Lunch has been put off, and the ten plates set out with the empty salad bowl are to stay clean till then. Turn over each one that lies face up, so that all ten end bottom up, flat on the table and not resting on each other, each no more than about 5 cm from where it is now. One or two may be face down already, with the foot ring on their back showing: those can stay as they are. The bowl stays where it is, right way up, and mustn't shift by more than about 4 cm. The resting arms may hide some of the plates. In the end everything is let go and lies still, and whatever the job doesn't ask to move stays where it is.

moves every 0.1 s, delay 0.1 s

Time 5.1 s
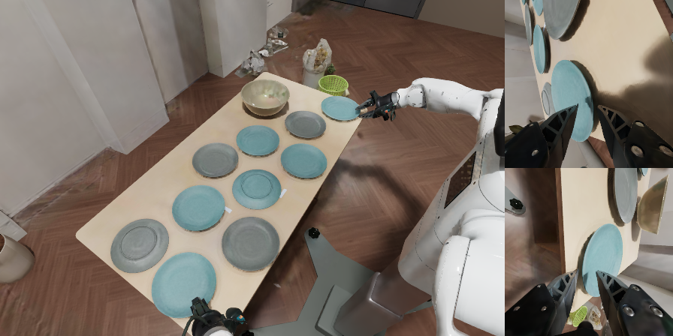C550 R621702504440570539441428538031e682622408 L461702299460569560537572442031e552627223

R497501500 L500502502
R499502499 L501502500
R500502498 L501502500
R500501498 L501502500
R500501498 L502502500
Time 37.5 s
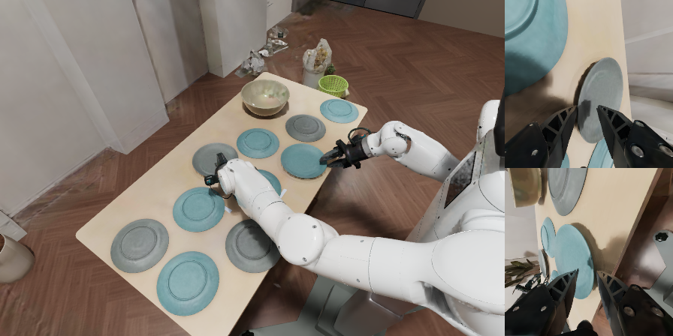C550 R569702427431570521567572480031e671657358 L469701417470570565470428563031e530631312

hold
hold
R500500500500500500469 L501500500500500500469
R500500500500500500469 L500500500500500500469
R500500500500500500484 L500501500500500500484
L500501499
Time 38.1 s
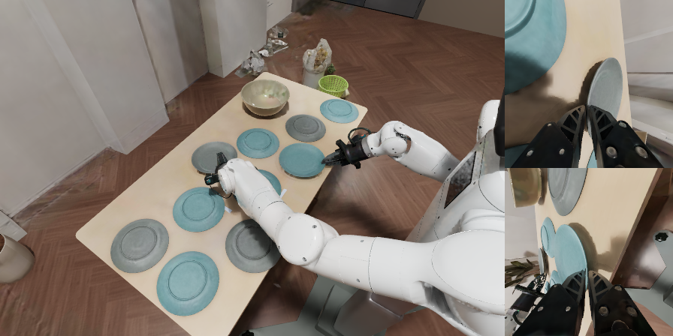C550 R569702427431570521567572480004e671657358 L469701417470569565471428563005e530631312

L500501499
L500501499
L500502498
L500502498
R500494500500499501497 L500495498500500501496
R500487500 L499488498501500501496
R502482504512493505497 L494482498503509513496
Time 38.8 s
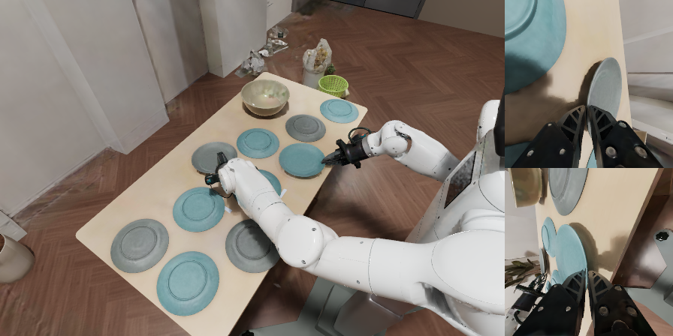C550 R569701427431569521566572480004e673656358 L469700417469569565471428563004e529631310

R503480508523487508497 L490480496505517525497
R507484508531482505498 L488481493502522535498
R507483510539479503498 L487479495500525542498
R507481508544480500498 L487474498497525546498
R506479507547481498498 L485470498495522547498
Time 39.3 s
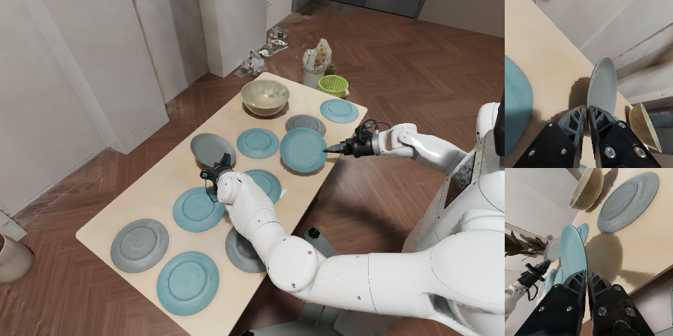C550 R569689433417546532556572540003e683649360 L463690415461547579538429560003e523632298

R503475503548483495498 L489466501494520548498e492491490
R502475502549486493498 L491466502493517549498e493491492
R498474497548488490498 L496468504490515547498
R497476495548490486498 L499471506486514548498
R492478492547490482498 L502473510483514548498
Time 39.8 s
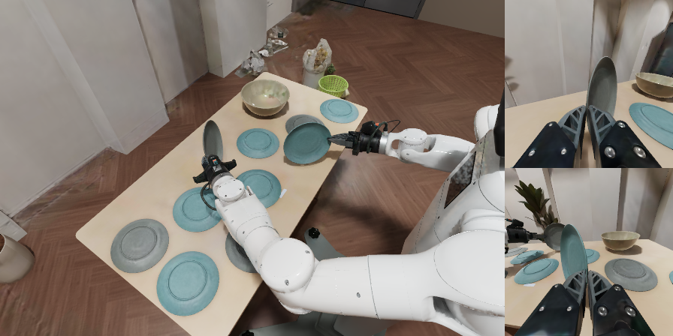C550 R570674437413522543542489590003e694638368 L458675415457522588590512541003e518625295

R489482490546491478498e505489516 L504478512479513547498
R486487487545492477498e501493519 L507483516478512546498
R484491486545493477498 L512486519479512546498e499486515
R481495484543492476498 L515493520480512544498e502491516
R480496484540492477498 L514497518481511541498
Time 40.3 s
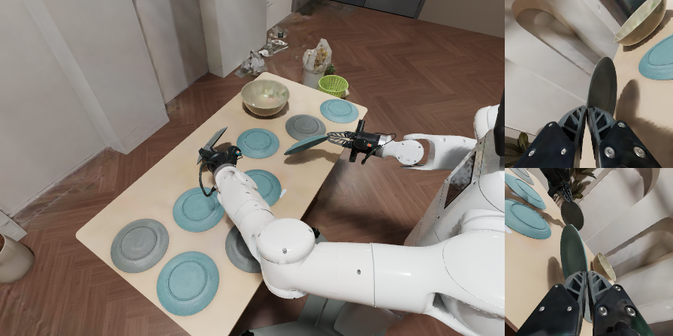C550 R565670432417522551506413548003e694634378 L461669421457521588549587503003e516616301

R482500487532493482498 L513503515484509534498
R484506489525494485498 L510506513487507528498
R490510495515497491498 L506511508492504516498
R494510499506499498498 L504510506498502505498
R498505502 L501506503
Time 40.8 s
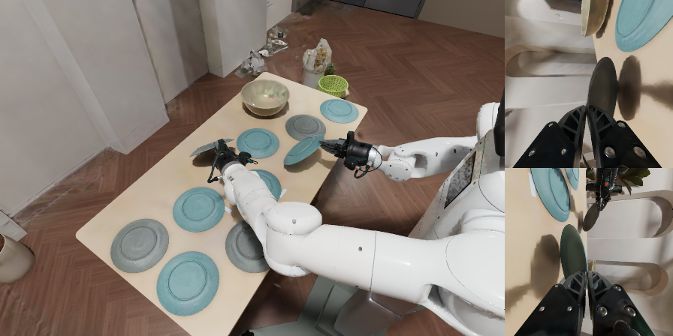C550 R559674427418521553483402511003e689634389 L464673425458520588509598482003e519615308

R499502501 L502503502
L502501501
L503501501
L503501501
L503501501
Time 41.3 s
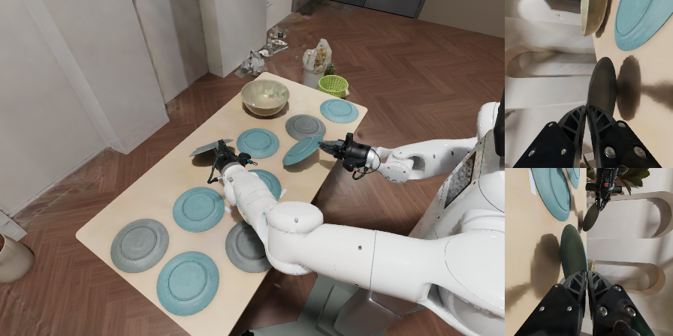C550 R559674427418520553483402511003e689635389 L465674426458520588509598482003e519616309

hold
hold
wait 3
R503499499500500499540 L500499498500500500540
R504498498500500499540 L501498496500500500540
R507502493498499497540 L502503491497500499540
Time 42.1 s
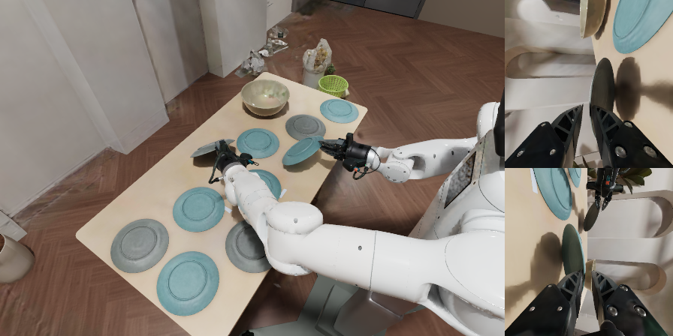C550 R559675428418521554482402511024e689634390 L466674425459521589509598481024e519615308

R511509491496499495522 L504508487494500498521
R513520490491499488508 L504518486486500494508
R513529490487499481500 L504526487480500490500
R505529494488499481500 L501528494480500491500
R498531498490499482500 L498531500481500492500
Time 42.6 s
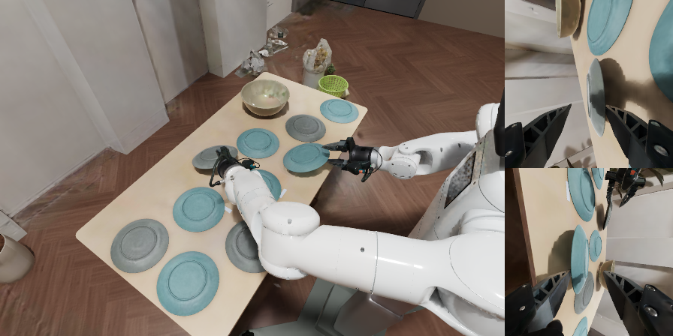C550 R567689423428552547457414529055e689630394 L468687418463551578522586454055e517611307

R493525502493499488500 L499528505487500494500
R491518506496499494500 L497523505492499496500
R493512503 L499519502496499498500
R496507501 L499511502
R497502500 L500505501
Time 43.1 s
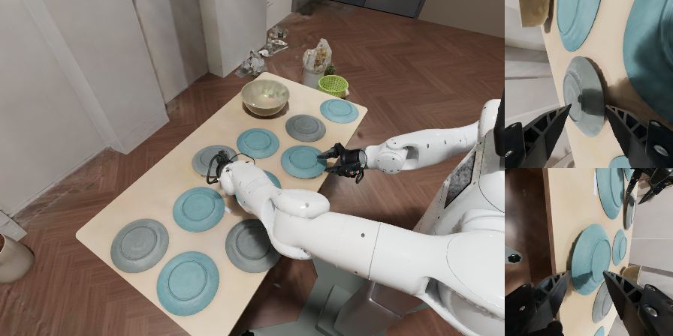C550 R565699424436564541446424535055e684633398 L468698419467564569527577442055e522615315

hold
R498498500 L499498502
R498498499 L499498502
R498498499 L500498502
R499499499 L500498502
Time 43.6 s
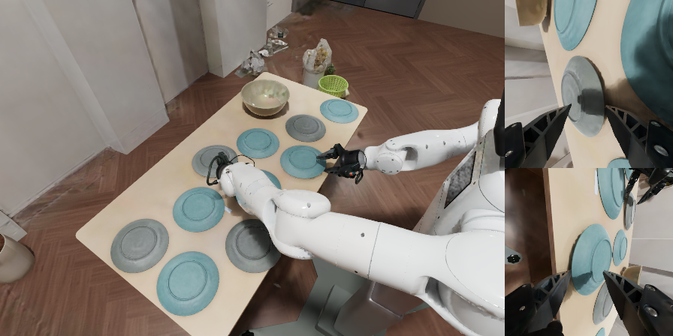C550 R565700424436564541446423535055e684633398 L468699419467564569527577442055e523616316

hold
hold
hold
hold
R505499496 L502499496
R510498493 L505498491
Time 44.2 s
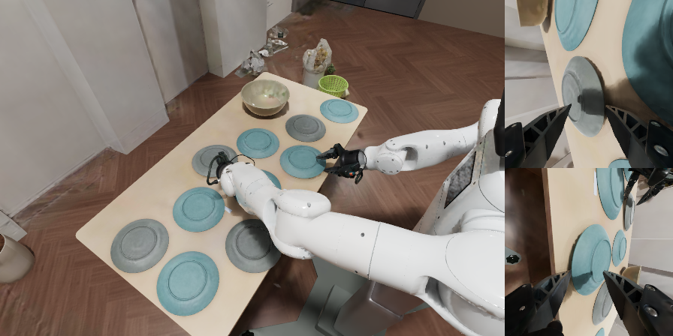C550 R565699423435563541447423534055e685631398 L469699419467564570527577442055e521614313

R521492488 L508490477
R528486484 L512481468
R524473485 L513464466
R516462489499500497500 L514451469
R503462496 L509451478
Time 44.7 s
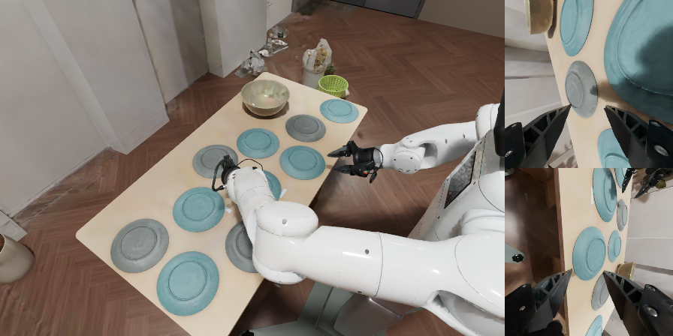C550 R573689419435563542448422535055e690622399 L474689407467564569528577442055e513604300

R495470501e501490505 L506458485
R493485505e498503500 L500479496e497492487
R492497505 L495495504e500504500
R495502504 L497504503
R498500504 L500502501
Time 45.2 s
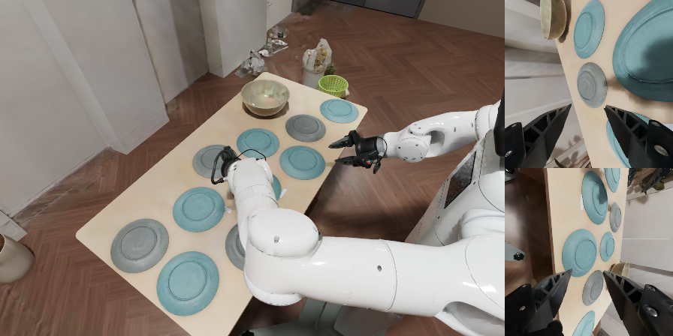C550 R571680419436564541446423535055e690618402 L475676403467563570527577443055e510595291

R500500502
hold
R501501501
R501501501
hold
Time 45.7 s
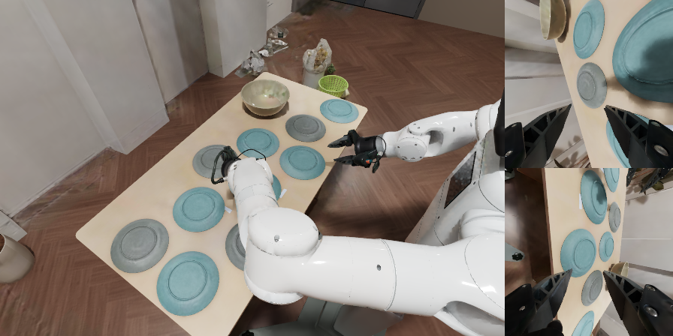C550 R571679419435564541446423535055e690618402 L475676404467564570527577442055e510595292

hold
hold
hold
hold
hold
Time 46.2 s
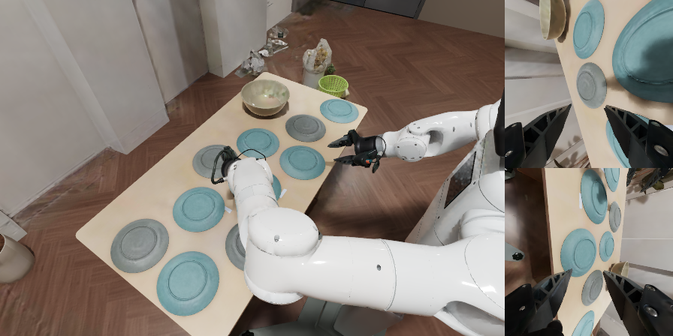C550 R571679420436564541446423535055e690618402 L475676404467564570527577442055e510595292

hold
hold
hold
hold
hold
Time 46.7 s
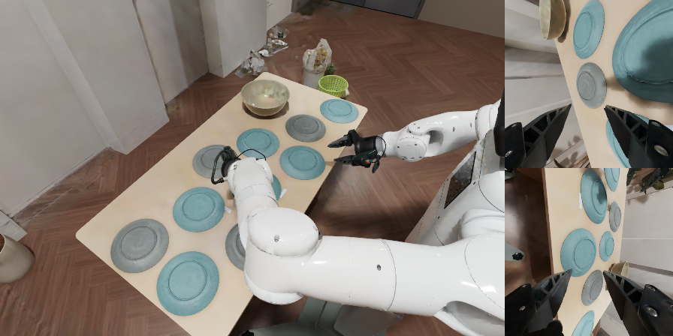C550 R571679420436564542446423535055e690618402 L475676404467564570527577442055e510595292

done
